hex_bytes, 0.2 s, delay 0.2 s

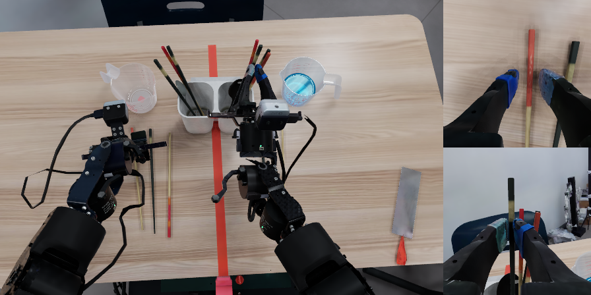R 61 542 303, -2 -23 97, 98 21 7, 5. L -194 742 223, -8 91 41, 98 0 18, 21. Camera 754, 1 96 28, 100 -1 0

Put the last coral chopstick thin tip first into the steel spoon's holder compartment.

7EE7EA80180C7FE819C138048027F37FC8057F8FFF
